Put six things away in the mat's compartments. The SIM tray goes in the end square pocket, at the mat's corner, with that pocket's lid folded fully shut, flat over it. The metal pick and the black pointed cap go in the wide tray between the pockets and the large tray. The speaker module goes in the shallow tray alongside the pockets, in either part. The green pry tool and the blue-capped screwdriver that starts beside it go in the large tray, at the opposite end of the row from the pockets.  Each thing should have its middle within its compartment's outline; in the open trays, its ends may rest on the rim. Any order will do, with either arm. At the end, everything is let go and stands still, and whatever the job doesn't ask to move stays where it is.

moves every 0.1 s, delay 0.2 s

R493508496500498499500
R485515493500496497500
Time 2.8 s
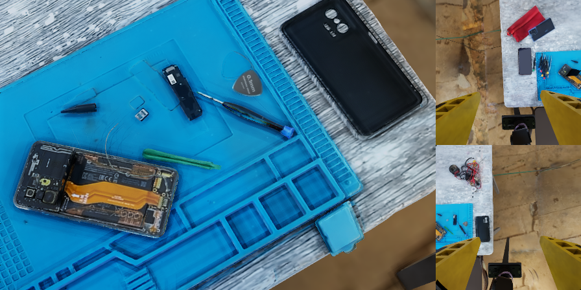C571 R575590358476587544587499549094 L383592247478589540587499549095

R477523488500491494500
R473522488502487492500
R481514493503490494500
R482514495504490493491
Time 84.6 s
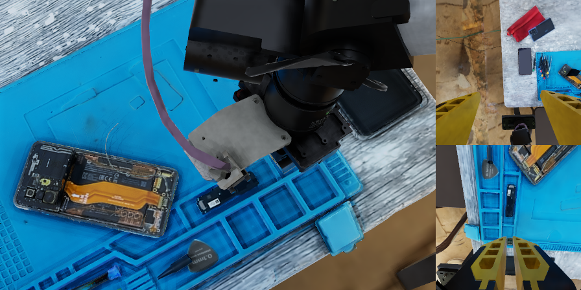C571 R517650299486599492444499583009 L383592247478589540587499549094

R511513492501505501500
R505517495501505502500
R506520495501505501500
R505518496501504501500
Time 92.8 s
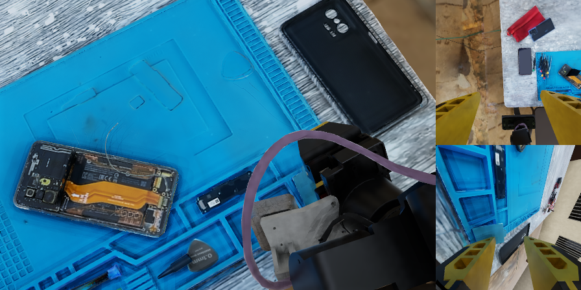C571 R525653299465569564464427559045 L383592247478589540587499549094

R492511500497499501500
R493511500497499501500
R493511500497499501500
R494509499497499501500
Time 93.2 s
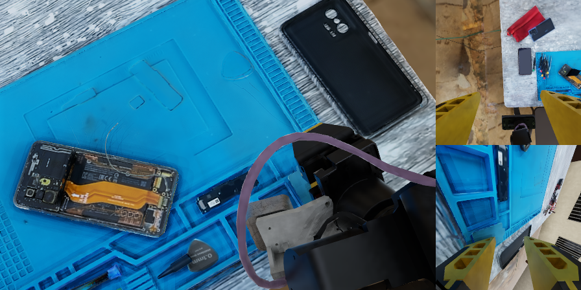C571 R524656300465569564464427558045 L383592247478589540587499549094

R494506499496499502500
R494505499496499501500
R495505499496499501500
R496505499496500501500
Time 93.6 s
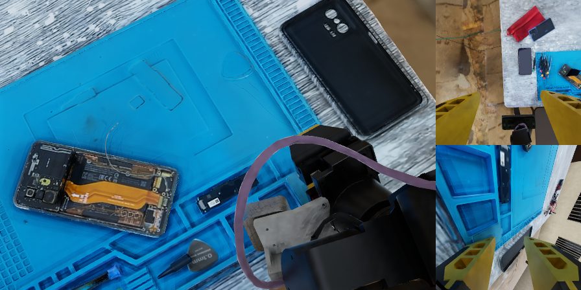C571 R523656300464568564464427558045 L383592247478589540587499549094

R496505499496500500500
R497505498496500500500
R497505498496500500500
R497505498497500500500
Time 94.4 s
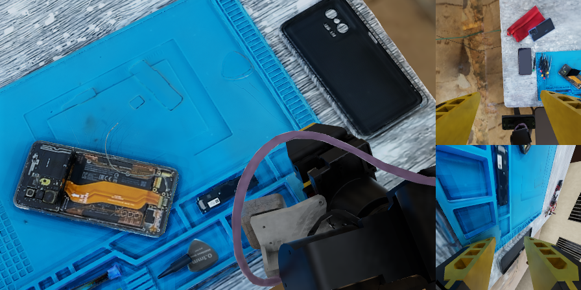C571 R522656300463568563465427559045 L383592247478589540587499549094

R501505498
R501505498
R501504498
R501504498
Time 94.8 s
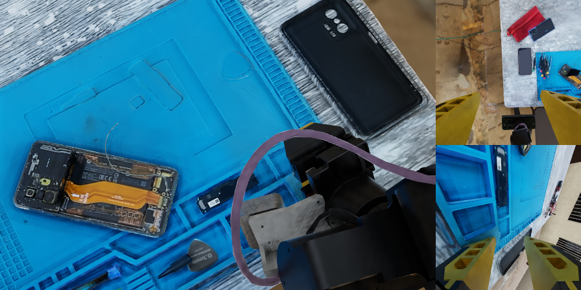C571 R522656300463568563465427559045 L383592247478589540587499549094

R501504498
R501504498
R501495498
R501486498
R507474497495500497508
R512462496491500495508
R518456496487500494517
R523458496484500492513
R531466496483500488519
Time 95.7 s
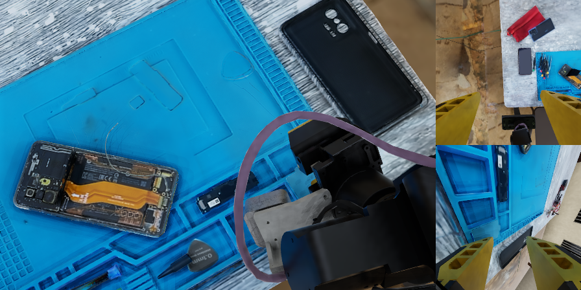C571 R524650300466575557463434565058 L383592247478589540587499549094

R535472495482499485513
R536473493481498485519
R536471492481497486513
R531474492484497489512
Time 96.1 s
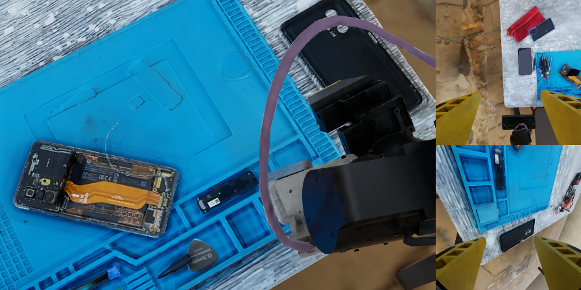C571 R531642299475587542458451577083 L383592247478589540587499549094

R526478493487497491505
R519484494492497494500
R513487495496497496500
R507488497498498499500
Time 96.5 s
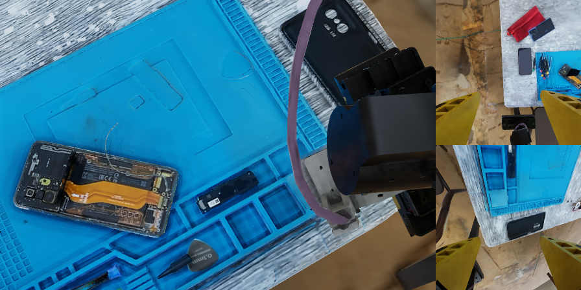C571 R538638298484594529454467583094 L383592247478589540587499549094

R503487498
R502486499
R501486499
R501488500
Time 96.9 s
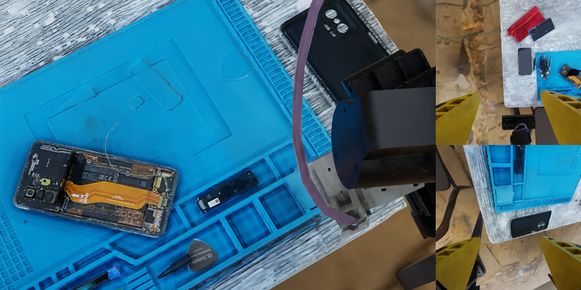C571 R540638297486595527453470583094 L383592247478589540587499549094

R501493500
R501498500
hold
hold
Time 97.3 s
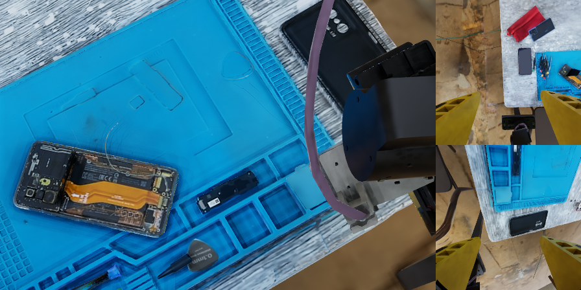C571 R540635297484595527453469583094 L383592247478589540587499549094

hold
hold
hold
hold
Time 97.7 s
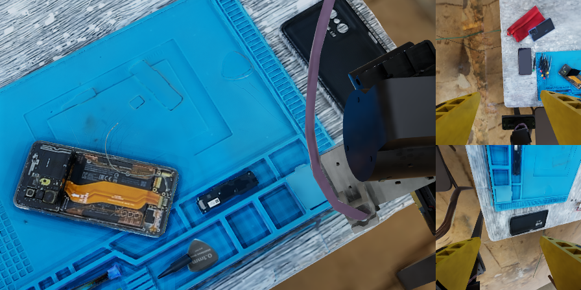C571 R540635297484595527453469583094 L383592247478589540587499549094

hold
hold
hold
hold
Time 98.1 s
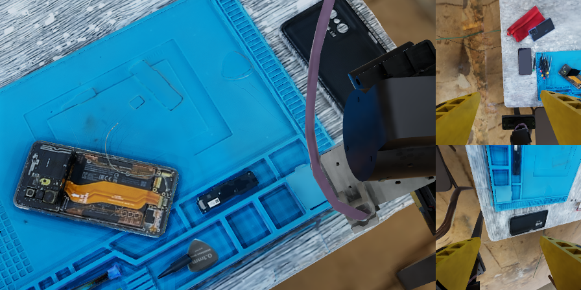C571 R540635297484595527453469583094 L383592247478589540587499549094

hold
hold
hold
hold
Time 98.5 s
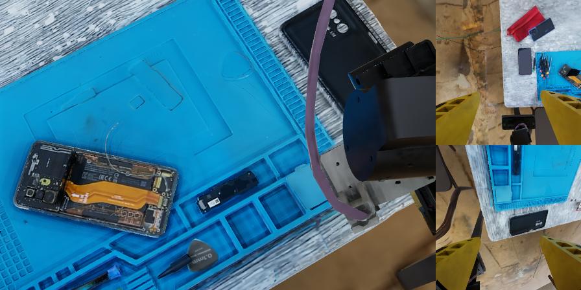C571 R540635297484595527453469583094 L383592247478589540587499549094

done
